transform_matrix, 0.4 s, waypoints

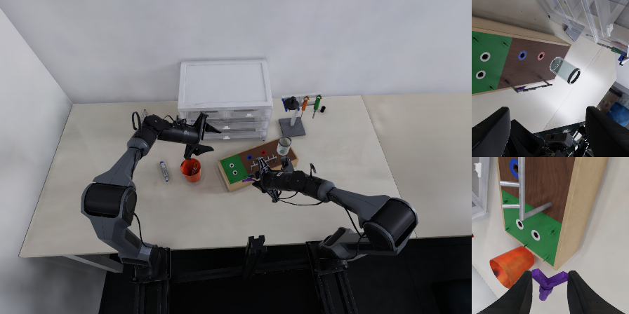R 241 -64 131, 42 54 -73, -68 -35 -65, 27. L 346 75 232, 20 -76 -61, 57 -42 71, 60. Camera -159 30 990, 50 -3 -87, -5 -100 1
right matrix: 0.602 -0.678 0.422 0.241 -0.769 -0.349 0.536 -0.064 -0.216 -0.647 -0.731 0.131; gripper: 0.027
left matrix: 0.799 0.566 0.201 0.346 0.490 -0.420 -0.764 0.075 -0.348 0.709 -0.613 0.232; gripper: 0.060

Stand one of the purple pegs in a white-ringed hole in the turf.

right matrix: 0.741 -0.400 0.539 0.255 -0.665 -0.547 0.509 -0.054 0.092 -0.736 -0.671 0.141; gripper: 0.022
left matrix: 0.800 0.566 0.200 0.346 0.489 -0.421 -0.764 0.075 -0.348 0.709 -0.614 0.232
